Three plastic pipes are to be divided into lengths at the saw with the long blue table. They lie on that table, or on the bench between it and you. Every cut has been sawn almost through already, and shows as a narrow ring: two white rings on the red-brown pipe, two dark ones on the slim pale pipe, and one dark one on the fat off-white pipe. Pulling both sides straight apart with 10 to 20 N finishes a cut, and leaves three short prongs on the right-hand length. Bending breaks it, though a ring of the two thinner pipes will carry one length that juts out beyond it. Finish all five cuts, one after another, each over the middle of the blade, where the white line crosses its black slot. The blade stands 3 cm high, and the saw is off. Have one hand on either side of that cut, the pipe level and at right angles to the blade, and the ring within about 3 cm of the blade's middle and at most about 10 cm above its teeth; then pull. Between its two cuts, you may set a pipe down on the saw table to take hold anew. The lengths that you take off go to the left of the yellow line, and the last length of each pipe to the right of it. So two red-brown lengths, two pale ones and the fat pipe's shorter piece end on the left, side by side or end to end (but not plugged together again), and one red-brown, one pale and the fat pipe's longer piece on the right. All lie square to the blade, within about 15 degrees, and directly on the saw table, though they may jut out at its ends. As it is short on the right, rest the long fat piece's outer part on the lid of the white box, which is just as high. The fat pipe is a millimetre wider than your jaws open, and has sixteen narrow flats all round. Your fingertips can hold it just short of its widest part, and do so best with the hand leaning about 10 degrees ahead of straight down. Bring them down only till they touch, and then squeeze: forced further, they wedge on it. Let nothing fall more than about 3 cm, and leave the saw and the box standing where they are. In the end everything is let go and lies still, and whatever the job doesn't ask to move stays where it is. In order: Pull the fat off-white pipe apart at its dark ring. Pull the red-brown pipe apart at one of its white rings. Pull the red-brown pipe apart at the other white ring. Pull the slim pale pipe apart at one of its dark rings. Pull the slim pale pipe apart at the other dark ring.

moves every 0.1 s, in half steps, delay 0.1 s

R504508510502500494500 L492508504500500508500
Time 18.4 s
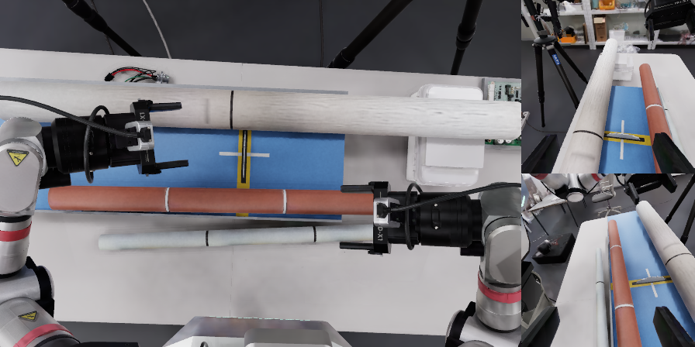C592 R537677228409542498508521598086e604674171 L467677265592538512511504401087e393667197

R511514517503500486500 L482514507501500514500
R513516521503500484500e535458516 L478516509501500516500
R511514517503500486500e541452512 L482516507501500516500e476464507
R513518515503498486500 L484514507503500516500e474460507
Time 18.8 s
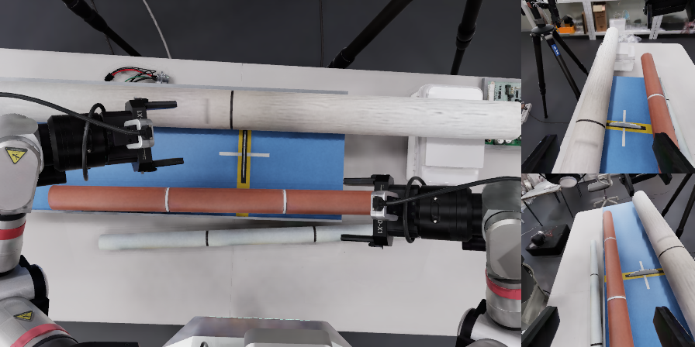C592 R539680232414551500510517598086e608669174 L464680267587547512511506401087e391664198

R511518519503498486500 L480516507503500516500
R511516523503500484500e527456521 L480516509501500516500
R513516521503500484500e533444518 L480516509501500516500
R513516515503498486500 L484514507503500514500
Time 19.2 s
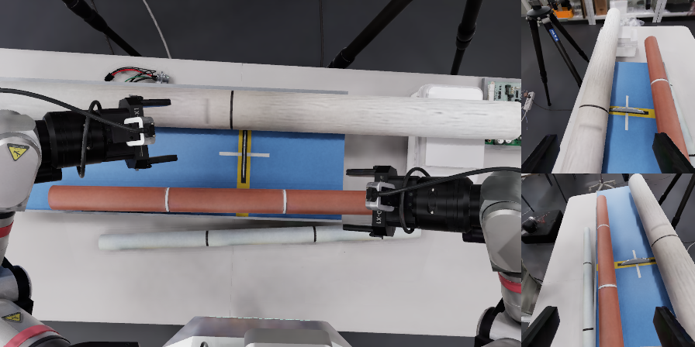C592 R541683236420560501511513599086e613661178 L460684268581557513510508401087e388658200

R511516517503500486500 L484514507501500514500e486468509
R511516521503500486500e519456521 L482514507501500516500e485464511
R513516521503500486500e521446523 L478516509503500516500
R515518521503500484500 L480516509501500516500
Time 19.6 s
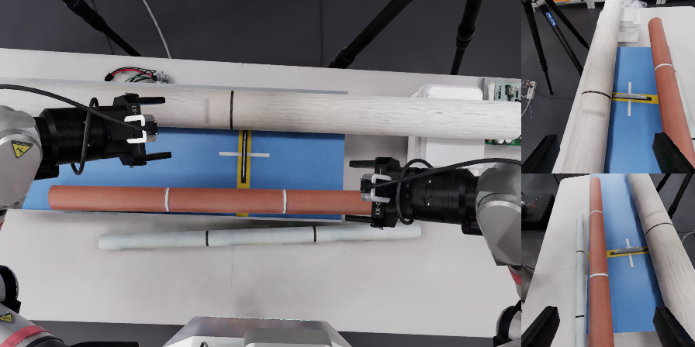C592 R544687240426568502512510599086e616654182 L457687269575565513509510401087e386653201

R511516519503500486500 L482512509501500514500
R511514519503500486500 L482512509503500514500
R513516519503500484500e507466524 L480516507501500516500
R513516521503500484500e507462524 L480516507501500516500e493470510
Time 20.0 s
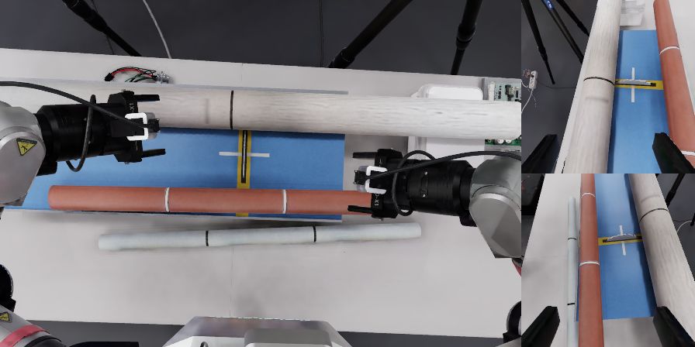C592 R546690244434575504512505599086e617650186 L453690271568572514508512401087e386650203

R515516521503498484500 L480514509501500516500e493470510
R511514519503500486500 L482512509501500514500
R511514517503500486500 L482514509503500514500
R513516519503500486500 L480516507503500516500
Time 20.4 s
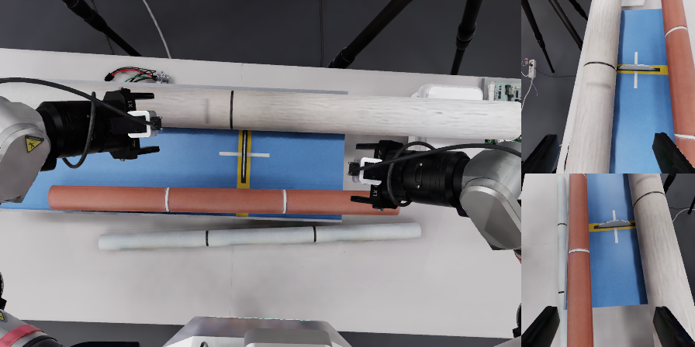C592 R549693248443582505512502599086e617645190 L449693273560579515506513401087e385647205

R513516521503500486500e499478522 L480514507501500516500
R511516521503500484500e499476524 L482514509501500516500
R513514519503500486500 L482512509501500514500
R511514517503500488500 L482512507501500514500e499478510
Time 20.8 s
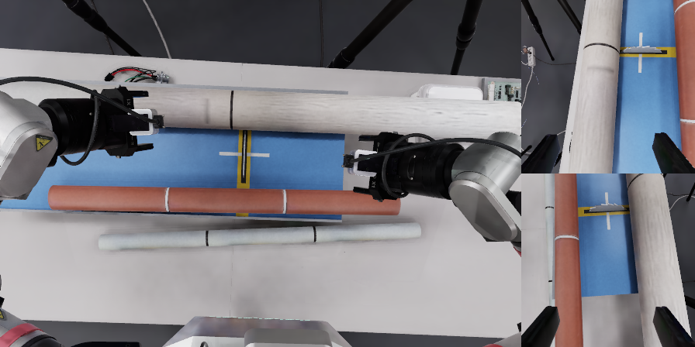C592 R551696253452587508511498599086e616643194 L446697274551585515505515401087e385645207

R513516519503500486500 L480514509501500516500e499476510
R513516521503500484500 L478514509503500518500
R511516523503500484500e493486524 L478514509503500516500
R509514520503500488500e495482522 L484512507501500514500
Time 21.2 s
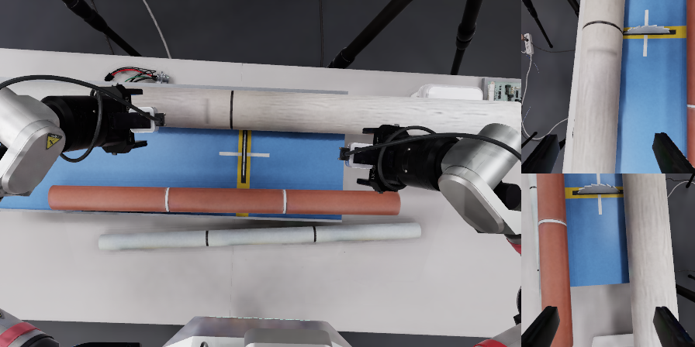C592 R554700257462592510511494599086e615643198 L442700276541590516503516401087e385642209

R513514519503500486500 L482512507501500514500
R513516519503500484500 L482514509501500514500
R511516521503500486500 L482516509501500516500
R513516521503500486500 L482516509501500516500e503484512
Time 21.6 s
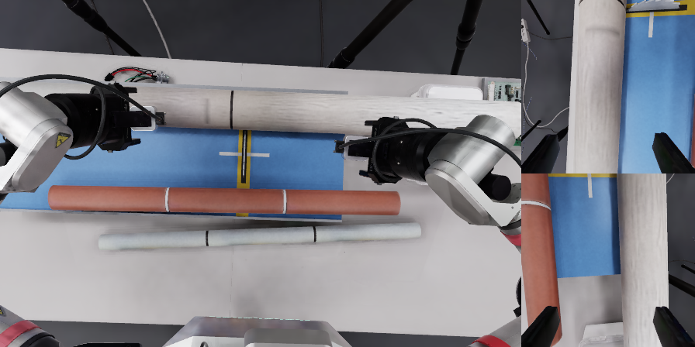C592 R556703261472595512509490599086e613641203 L438703277530594517501517401087e386641211

R511514517503500486500e493486520 L484512507501500512500e503482510
R509514518503500486500e491482520 L480510509503500514500
R515514521503500484500 L480514509503500516500
R513516521503500484500 L482514507501500516500
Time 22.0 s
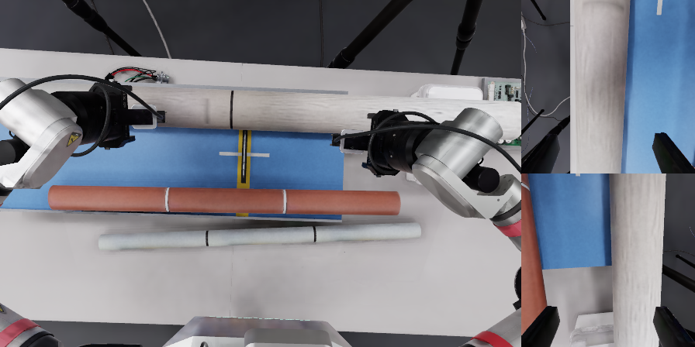C592 R559706265482597514508487599086e611641207 L434706279520596518499518402087e387640213

R511516521503500486500 L484514507501500514500
R509514520503500488500 L484512509501500514500
R509512518503500490500e491486516 L486512507501500512500e505486512
R509512516501500490500e493480516 L488510507503500510500e503484510
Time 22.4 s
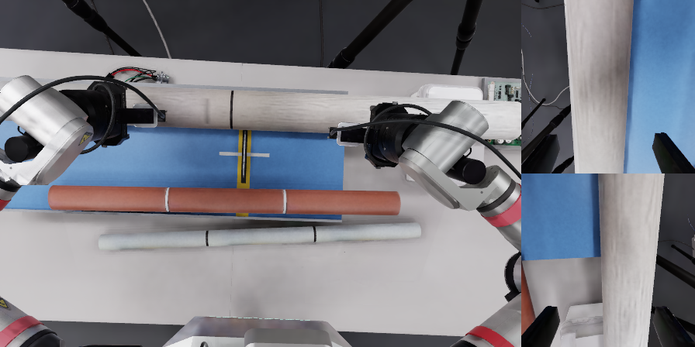C592 R561709269491598517506484598086e608641210 L431709280511598518498518402087e389640215

R513510515501500490500 L482510507503500510500
R509510514502500492500 L486508507500500508500
R507510512502500494500 L488508507500500506500
R507510512502500494500 L490508506500500506500
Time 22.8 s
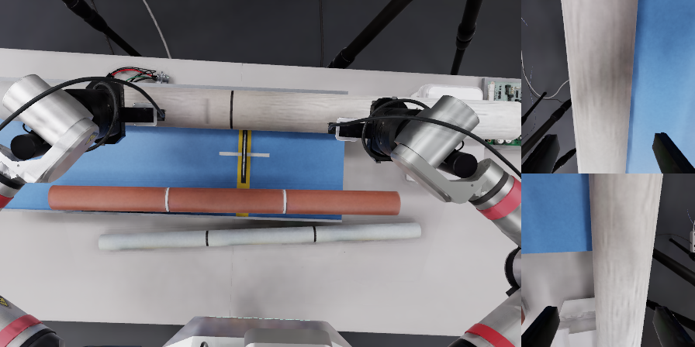C592 R563711272497598518505482598086e606640213 L428711281505598519497519402087e389639216

R506508510e495486510 L492508504500500506500e504488508
R504506510502500496500e495482510 L494506504500500506500e502486508
R508504508 L490502504
R506506506 L492502504
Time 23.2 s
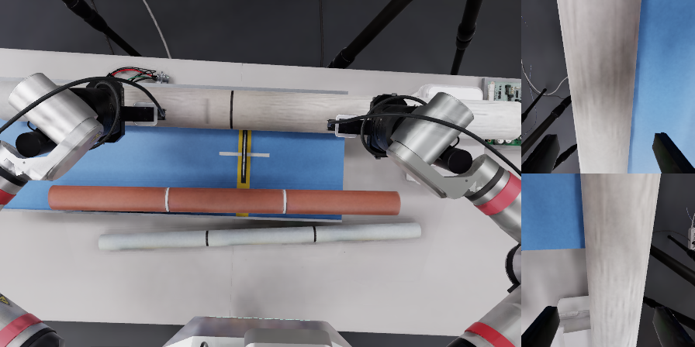C592 R564712274500598519504481598086e605639214 L426712282502598519496519402087e390638217

R504506508 L492504504
R502506506 L492504502
R502504506 L494506502
R504504506e496488508 L494506502
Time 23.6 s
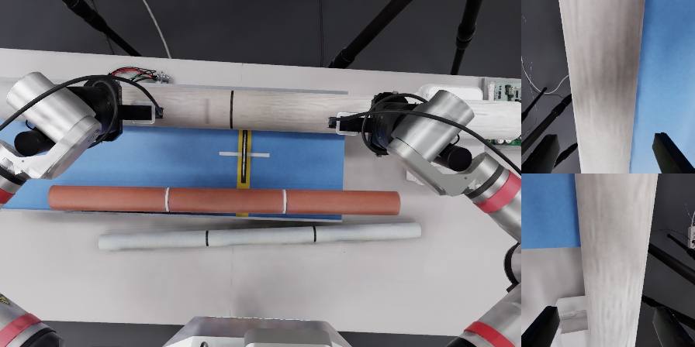C592 R565713275500598519505481598086e605638215 L425713282501598519496519402087e390638218

R502504506e496486508 L494506500e500490504
R506502506 L496504500e500488504
R504504504 L492500504
R502504504 L494502504
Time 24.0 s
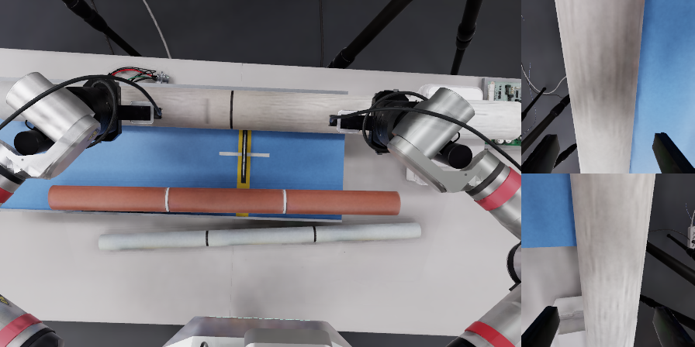C592 R565714276500598519505481598086e605637216 L424714283501598519496519402087e390637218

R502504504 L494502502
R502504504 L496504502
R502504504 L496504502
R500506504 L496504500
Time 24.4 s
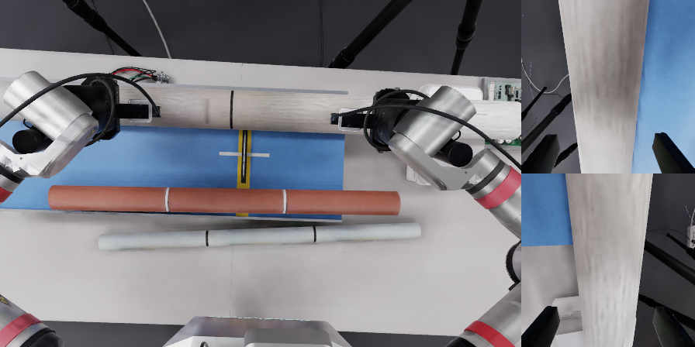C592 R566714277500598519505481598086e604637216 L423714283501598519496519402087e390637218

R500506504 L496506500
R502504504e496490506 L494506500
Re498490504 L498504500
hold
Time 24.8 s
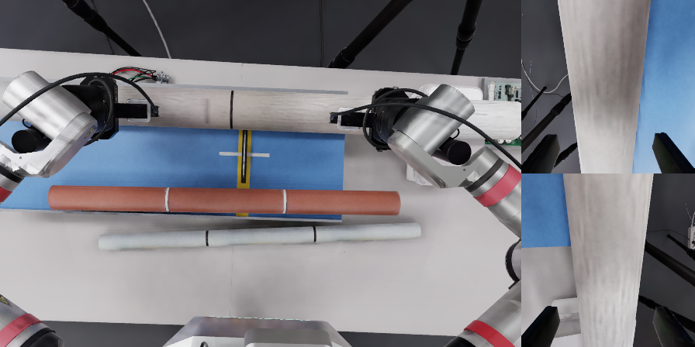C592 R566715277500598519504481598086e604637217 L423715283501598519496519402087e390637218

hold
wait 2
R502510500 L498510502
R502520502 L498518504
R500524500 L498520502
